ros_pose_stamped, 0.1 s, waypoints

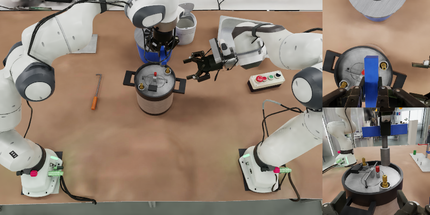R 367 -161 257, -11 95 -28, 99 10 -3, 87. L 390 -55 354, 0 0 -100, 14 -99 0, 23. Camera -288 -23 1250, 42 -2 -91, -2 -100 2
right_pose: {position: {x: 0.3672, y: -0.1609, z: 0.2575}, orientation: {x: -0.544, y: -0.587, z: -0.392, w: 0.454}}
right_gripper: {position: 0.0872}
left_pose: {position: {x: 0.3896, y: -0.0552, z: 0.3539}, orientation: {x: 0.998, y: 0.070, z: -0.001, w: 0.000}}
left_gripper: {position: 0.0233}

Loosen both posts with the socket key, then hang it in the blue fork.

right_pose: {position: {x: 0.3480, y: -0.1743, z: 0.2437}, orientation: {x: -0.592, y: -0.583, z: -0.385, w: 0.402}}
right_gripper: {position: 0.0875}
left_pose: {position: {x: 0.3912, y: -0.0602, z: 0.3525}, orientation: {x: 1.000, y: 0.002, z: -0.001, w: 0.000}}
left_gripper: {position: 0.0000}
